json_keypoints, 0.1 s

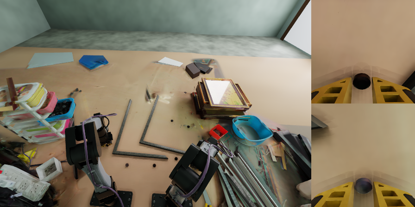R 178 -291 16, 0 0 -100, -32 -95 0, 17. L 282 267 19, 1 1 -100, 41 -91 0, 17. Camera -101 -66 813, 70 4 -71, 6 -100 1
{"right": {"points": [177.5, -291.6, 135.9, 183.5, -273.9, 15.9, 171.6, -309.1, 15.8]}, "left": {"points": [281.1, 266.5, 139.2, 289.5, 250.1, 19.1, 274.4, 284.1, 19.2]}}

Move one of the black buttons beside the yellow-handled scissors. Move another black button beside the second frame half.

{"right": {"points": [177.5, -291.6, 135.9, 181.3, -280.5, 15.9, 173.8, -302.4, 15.8]}, "left": {"points": [282.0, 265.0, 137.0, 287.1, 255.1, 16.9, 277.2, 276.9, 17.1]}}
